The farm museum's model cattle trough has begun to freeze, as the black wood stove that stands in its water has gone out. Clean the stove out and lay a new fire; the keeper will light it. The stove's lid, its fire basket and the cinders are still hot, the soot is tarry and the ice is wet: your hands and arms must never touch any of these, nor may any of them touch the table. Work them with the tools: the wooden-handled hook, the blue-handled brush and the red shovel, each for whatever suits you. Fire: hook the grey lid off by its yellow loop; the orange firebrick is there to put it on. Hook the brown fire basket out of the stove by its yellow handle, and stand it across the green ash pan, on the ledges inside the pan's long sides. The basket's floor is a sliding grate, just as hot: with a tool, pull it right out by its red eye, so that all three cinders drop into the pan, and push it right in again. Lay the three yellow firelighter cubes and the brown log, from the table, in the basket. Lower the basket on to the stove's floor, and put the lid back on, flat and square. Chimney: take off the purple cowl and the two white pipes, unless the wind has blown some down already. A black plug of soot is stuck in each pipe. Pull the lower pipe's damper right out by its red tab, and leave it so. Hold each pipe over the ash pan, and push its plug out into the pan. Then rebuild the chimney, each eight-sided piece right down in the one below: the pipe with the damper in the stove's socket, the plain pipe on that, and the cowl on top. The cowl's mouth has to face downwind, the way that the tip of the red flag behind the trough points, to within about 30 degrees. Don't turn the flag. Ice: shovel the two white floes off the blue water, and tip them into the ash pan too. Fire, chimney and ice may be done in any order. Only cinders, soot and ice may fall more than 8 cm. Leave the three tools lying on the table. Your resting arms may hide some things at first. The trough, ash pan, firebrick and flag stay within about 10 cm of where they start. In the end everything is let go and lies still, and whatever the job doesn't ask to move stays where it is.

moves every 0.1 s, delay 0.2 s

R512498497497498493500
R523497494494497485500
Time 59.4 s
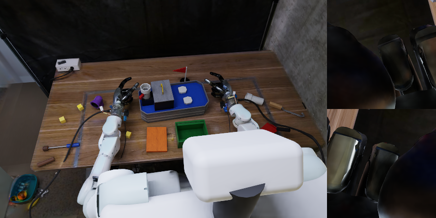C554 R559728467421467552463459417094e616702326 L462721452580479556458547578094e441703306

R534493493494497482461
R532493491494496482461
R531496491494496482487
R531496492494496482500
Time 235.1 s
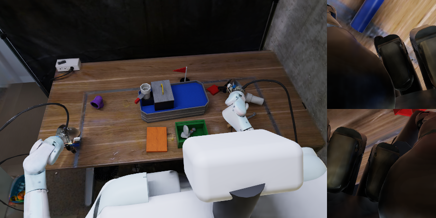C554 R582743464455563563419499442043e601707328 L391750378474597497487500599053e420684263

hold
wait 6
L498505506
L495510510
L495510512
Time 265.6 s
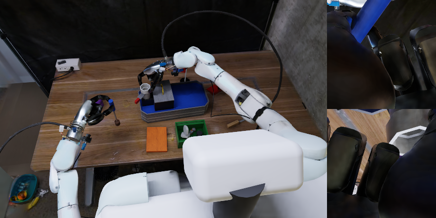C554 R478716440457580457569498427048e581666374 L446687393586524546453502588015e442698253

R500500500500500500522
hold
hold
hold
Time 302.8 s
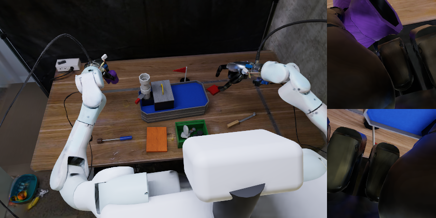C554 R566695429438578495508500400073e650667326 L440693442522595523442493581037e422684316

L534471496504513502490
L532477496504512502490
L531481496504512502490
L518488498502507501490
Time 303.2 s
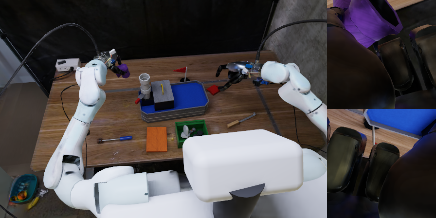C554 R566695429438578495508500400073e650667326 L457681439524594524462486591037e419681317

L516492499501505501490
L520494498501507501490e497494503
L523494498502508501490e497494503
L511496500502504501490
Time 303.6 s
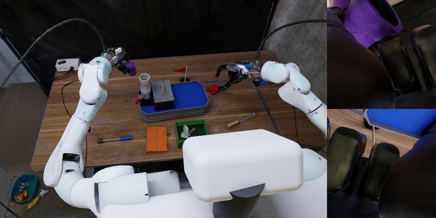C554 R566695429438578495508500400073e650667326 L464679438525594523471484594037e419680318

L511499499501503500490
L511500499501503501490
L513500499501504501490
L511499500501503500490
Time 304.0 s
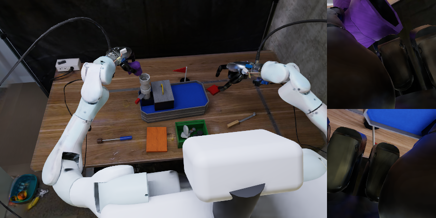C554 R566695429438578495508500400073e650667326 L468679438524594523475483595037e419679318

L509499500500503500490
L509500500500503500490
L508500500501503500490
L508500500
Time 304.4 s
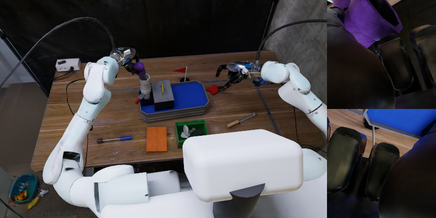C554 R566695429438578495508500400073e650667326 L472679438524594523480482596037e419679319

L505500500
L503500500
hold
hold
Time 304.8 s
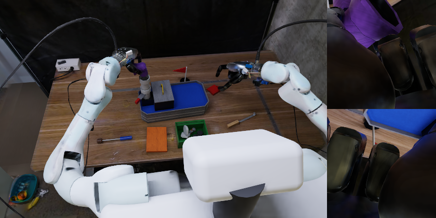C554 R566695429438578495508500400073e650667326 L473679438525594523481482596037e420679319

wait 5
L502504501500501499490
L503509501499502499490
L501514500
L500514500
L497510495
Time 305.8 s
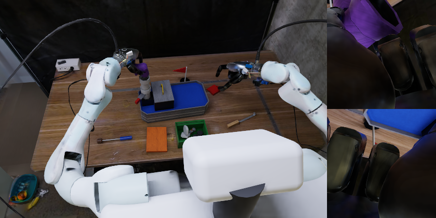C554 R566695429438578495508500400073e650667326 L474681438526594522482482597037e420680318

L494506491
L496502496496500503490
L500501502492500506490
L503499507491500507490
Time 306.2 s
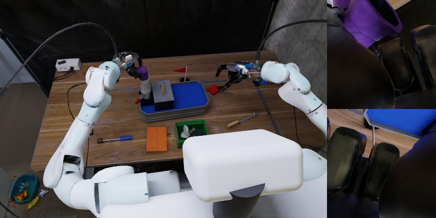C554 R566695429438578495508500400073e650667326 L473684436525595519483485597037e420680318

L505498508491500507490
L505498507491500507490
L505498507491500507490e499469529
L504501506495500504490e494473516
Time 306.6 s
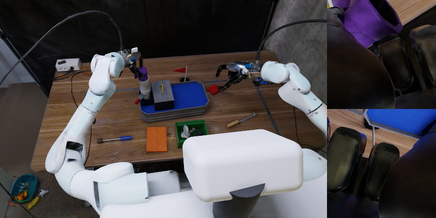C554 R566695429438578495508500400073e650667326 L475685438515599504484499599037e420672328

L498504504
L498506501
L499508500
L499509500e494492497
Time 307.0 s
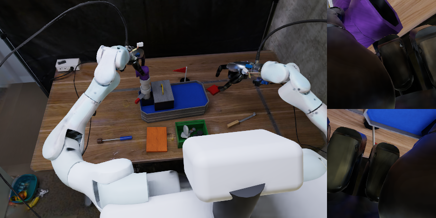C554 R566695429438578495508500400073e650667326 L476686439512599502484500599037e419667332

L498509500e492490497
L497504500
hold
hold
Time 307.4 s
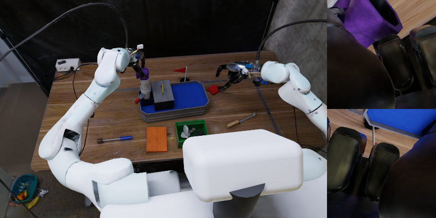C554 R566695429438578495508500400073e650667326 L475688439512599501483501599037e418665332

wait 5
L500500500500500500531
L501500500500500500531
L501500500500500500523
L501500500500500500505
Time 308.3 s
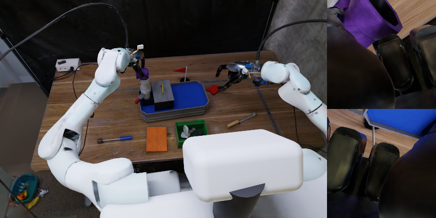C554 R566695429438578495508500400073e650667326 L475688439512599501483501599060e418665332

hold
hold
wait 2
L500495500500500500516
L500489500500500500516
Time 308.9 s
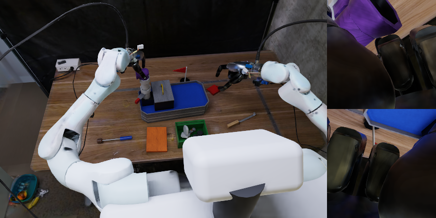C554 R566695429438578495508500400073e650667326 L475688439512599501483501599062e418665332

L500478501500500500507
L501470501e495478507
L497466501e492474505
L490467499
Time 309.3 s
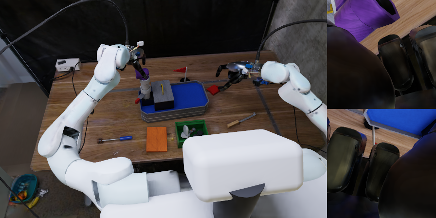C554 R566695429438578495508500400073e650667326 L476680439512599500484502599077e417660333

L484474494
L477480490
L483489493e485483485
L485493493e486482484
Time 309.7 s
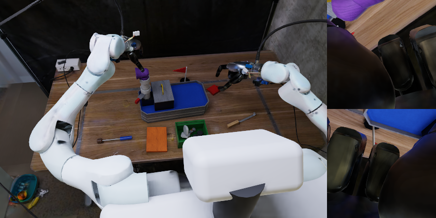C554 R566695429438578495508500400073e650667326 L471671436512599501484501599077e414654332

L483493492
L482492493
L489494496
L492497496e493490490
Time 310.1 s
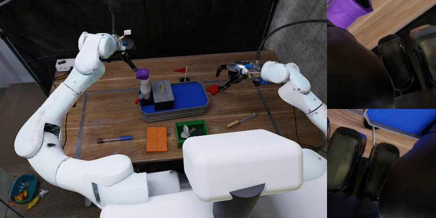C554 R566695429438578495508500400073e650667326 L465668433512599501483501599077e409648326

L492497495e492488489
L489496496
L492496497
L493496497
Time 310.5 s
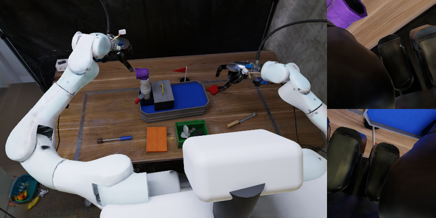C554 R566695429438578495508500400073e650667326 L462667431512599501483501599077e407645323

L493496497
L492497497
L494498498
L497499499
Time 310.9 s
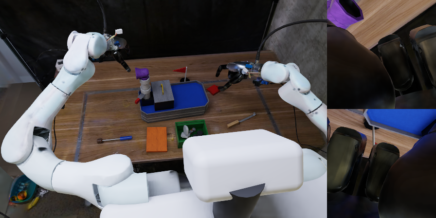C554 R566695429438578495508500400073e650667326 L460666430512599501483501599077e406644322

hold
hold
hold
hold
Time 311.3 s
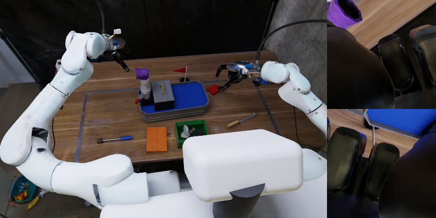C554 R566695429438578495508500400073e650667326 L459666430512599501483501599077e406644321

hold
hold
hold
hold
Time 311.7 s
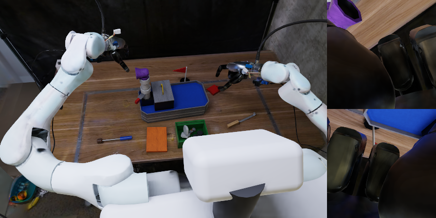C554 R566695429438578495508500400073e650667326 L459666430512599501483501599077e405644321

hold
hold
hold
hold
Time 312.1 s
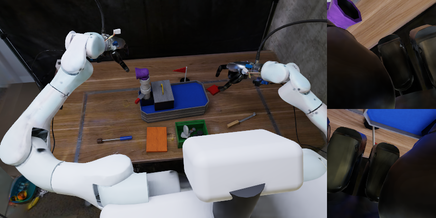C554 R566695429438578495508500400073e650667326 L459666430512599501483501599077e405644321

hold
hold
hold
hold
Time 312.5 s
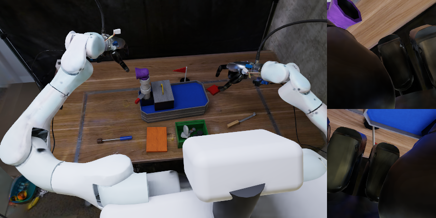C554 R566695429438578495508500400073e650667326 L459666430512599501483501599077e405644321

done
